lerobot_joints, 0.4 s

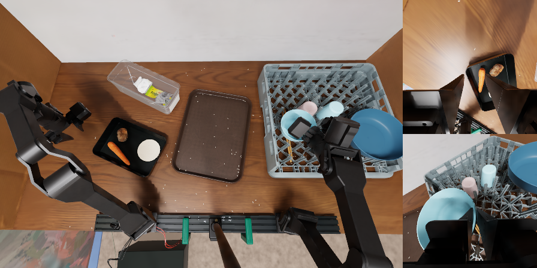R joints -12 61 40 -25 7 21, 298 -337 174, 66 -26 -70, -52 -84 -18, 3. L joints 40 119 111 -82 0 -6, 304 509 158, 0 0 -100, 73 -69 0, 39. Camera 63 38 798, 35 2 -94, 0 -100 -2
{"right_j1.pos": -12.3, "right_j2.pos": 60.5, "right_j3.pos": 40.3, "right_j4.pos": -24.7, "right_j5.pos": 6.6, "right_j6.pos": 20.7, "right_grip.pos": 4, "left_j1.pos": 40.5, "left_j2.pos": 119.4, "left_j3.pos": 111.4, "left_j4.pos": -82.1, "left_j5.pos": 0.3, "left_j6.pos": -5.9, "left_grip.pos": 45}

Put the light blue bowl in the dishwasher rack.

{"right_j1.pos": -18.2, "right_j2.pos": 55.6, "right_j3.pos": 37.2, "right_j4.pos": -29.4, "right_j5.pos": 6.8, "right_j6.pos": 25.7, "right_grip.pos": 0, "left_j1.pos": 40.5, "left_j2.pos": 119.4, "left_j3.pos": 111.4, "left_j4.pos": -82.1, "left_j5.pos": 0.3, "left_j6.pos": -5.9, "left_grip.pos": 47}
